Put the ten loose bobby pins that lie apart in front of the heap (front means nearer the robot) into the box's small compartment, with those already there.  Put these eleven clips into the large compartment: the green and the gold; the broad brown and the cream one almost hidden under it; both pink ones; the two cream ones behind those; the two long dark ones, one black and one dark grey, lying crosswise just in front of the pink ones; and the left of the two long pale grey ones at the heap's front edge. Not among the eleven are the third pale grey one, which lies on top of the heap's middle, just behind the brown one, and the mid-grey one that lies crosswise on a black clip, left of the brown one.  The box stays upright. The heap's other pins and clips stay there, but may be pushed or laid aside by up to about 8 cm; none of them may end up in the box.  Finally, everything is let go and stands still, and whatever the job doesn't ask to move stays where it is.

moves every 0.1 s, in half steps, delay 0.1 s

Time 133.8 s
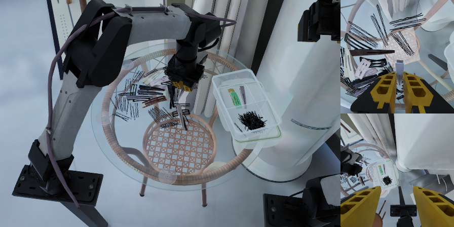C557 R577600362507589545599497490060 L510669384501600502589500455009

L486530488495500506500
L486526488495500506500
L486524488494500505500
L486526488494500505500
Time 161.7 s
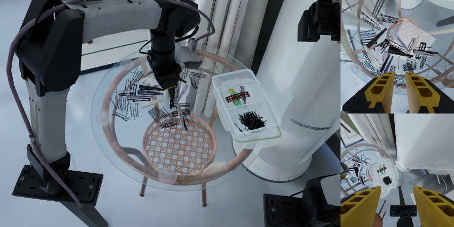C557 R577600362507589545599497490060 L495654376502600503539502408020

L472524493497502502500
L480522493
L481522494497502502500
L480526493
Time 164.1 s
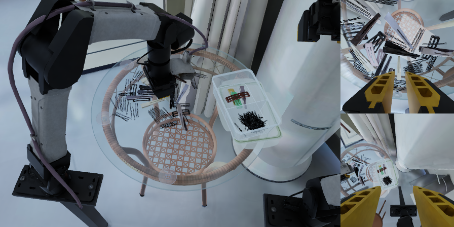C557 R577600362507589545599497490060 L492663375499600500538500408020

L494498499
L500496500
L500496500
L500496500
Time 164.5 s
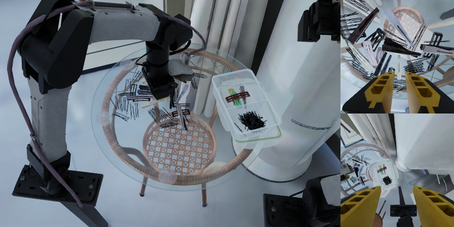C557 R577600362507589545599497490060 L491664375498600499538500408020

L500496500
L500496500
L500496500
L502494499
L502494499
L502494499
L498508501
L498522501
L497518500
L496520498
L497522500
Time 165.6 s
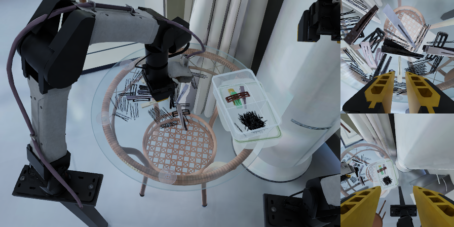C557 R577600362507589545599497490060 L491666375499600500538500408020

L496526498
L495524496
L496526495
L498528497
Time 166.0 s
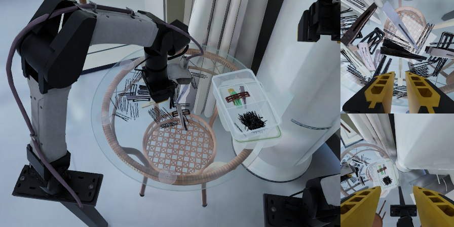C557 R577600362507589545599497490060 L491669376500600501538501408020

L498530497
L496528495495500504500
L496522495
L496516495
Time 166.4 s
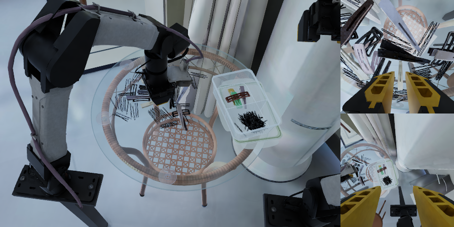C557 R577600362507589545599497490060 L490671376500600501538501408020

L498514497
L498514497
L498514497
L498514497
L498514497
L498512497
L498512497
L498512497
L498512497
L498512497
L498510497
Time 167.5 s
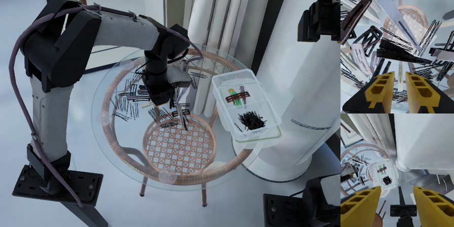C557 R577600362507589545599497490060 L490672376499600500538500408020

L499506498
hold
hold
L502502499500500500495
L502502499500500500495
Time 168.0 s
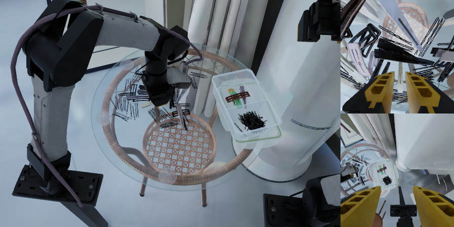C557 R577600362507589545599497490060 L490673375499600500538500408019

L502500499500500500494
L502500499500500500494
L502500499500500500495
L502500499500500500495
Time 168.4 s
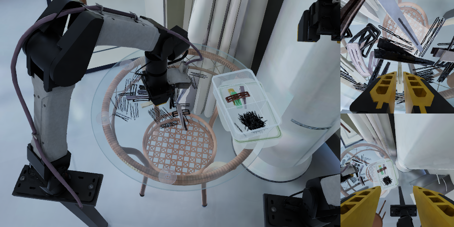C557 R577600362507589545599497490060 L490673375499600500538500408010

L502500499500500500495
L502500499500500500495
L502500499500500500495
L502500499500500500495
L503478500500500500507
L504456502
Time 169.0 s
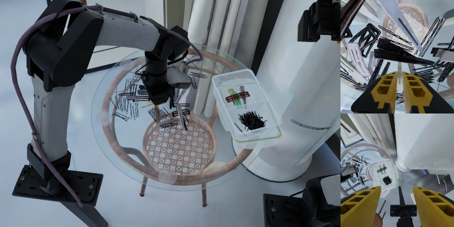C557 R577600362507589545599497490060 L490673375499600499538500408008

L515432507
L531412519508500494500
L544416523510500490500
L546428519510500490500
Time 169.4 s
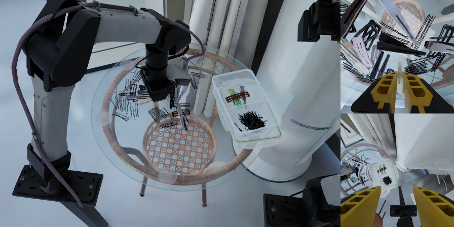C557 R577600362507589545599497490060 L489667375495600496538498408009

L537448513509500491500
L527464510507498492500
L518476507505498496500
L515478507505498496500
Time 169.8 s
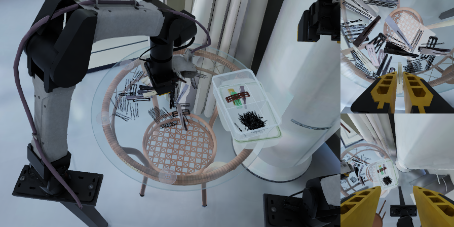C557 R577600362507589545599497490060 L493661376497600498538499407009

L516478508506498495500
L515480507505498496500
L515480507505498496500
L515480507505500496500
L516480508506500495500
L516480508506500495500
L515480507505500496500
L515480507505500496500
L516480508506500495500
L516482508506500495500
L515482507505500496500
L515482507505500496500
L516482508506500495500
L516482508506500495500
L515482507505500496500
L512480506505500496500
L515482507505500496500
L516482508505500496500
L516482508506500495500
L514482509506500495500
L513482508505500496500
L527456510507498490500
L544430513511498485500
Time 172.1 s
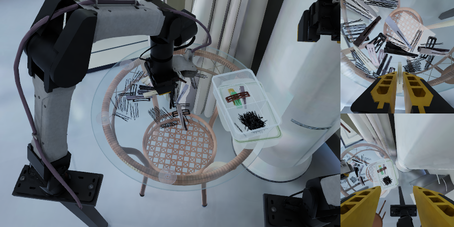C557 R577600362507589545599497490060 L493661376497600498538499407009

L582410517515498479500
L611402516515498477500
L618426513512496476500
L609460507507496480500
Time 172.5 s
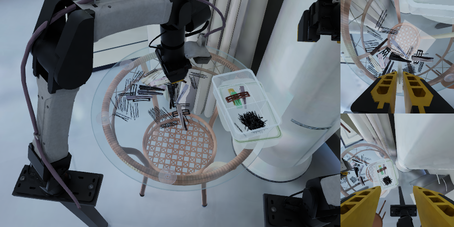C557 R577600362507589545599497490060 L505649379505600505537503407009

L598480502504494485500
L569484499502494489500
L572482500505494484500
L580478501507494480500
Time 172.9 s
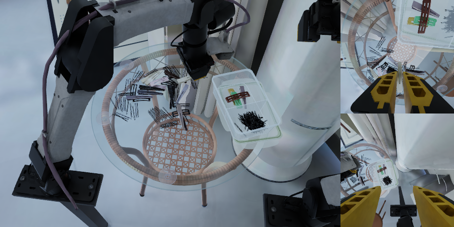C557 R577600362507589545599497490060 L518648380510599508538503407009

L598478502511496477500
L576480499507498482500
L576482499507496480500
L584478506511496475500
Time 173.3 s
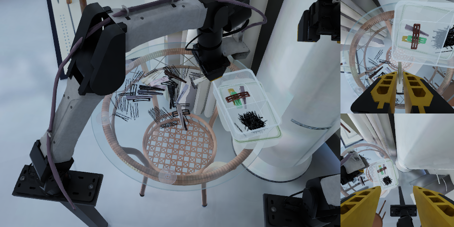C557 R577600362507589545599497490060 L529648380517598512538504408009

L599476507515496469500
L573480499509498479500
L569492496507496480500
L577502503511496477500
